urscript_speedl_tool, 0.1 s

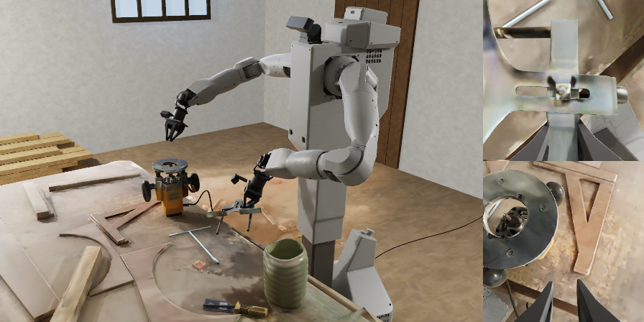R -344 658 2111, -35 79 -50, -82 0 57, 21. L 18 825 1726, -42 91 6, 11 -2 99, 22. Camera 990, 0 34 94, 100 0 0

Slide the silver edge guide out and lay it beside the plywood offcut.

speedl(in_tool([0.000, 0.000, 0.000, 0.00, 0.00, 0.00]), a=5) # right
rq_move(197) # right
speedl(in_tool([-0.024, -0.132, 0.039, 0.22, 0.00, -0.47]), a=5) # left
rq_move(255) # left
